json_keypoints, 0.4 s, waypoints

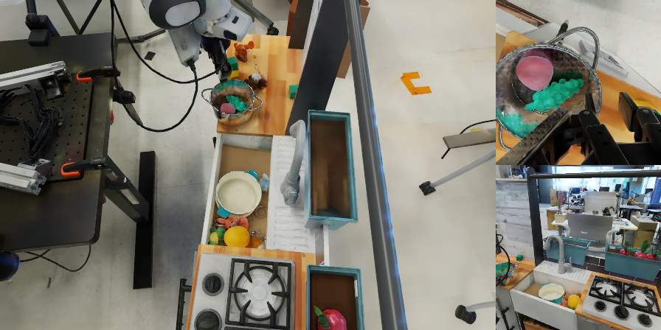R 616 180 92, 3 2 -100, -31 95 1, 28. Camera 647 -460 779, 3 45 -89, 100 -8 -1
{"arm": {"points": [613.0, 177.2, 211.8, 623.8, 156.9, 91.6, 608.9, 202.4, 92.1]}}

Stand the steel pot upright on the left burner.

{"arm": {"points": [621.0, 177.5, 174.7, 632.5, 157.3, 54.6, 618.5, 202.4, 55.0]}}
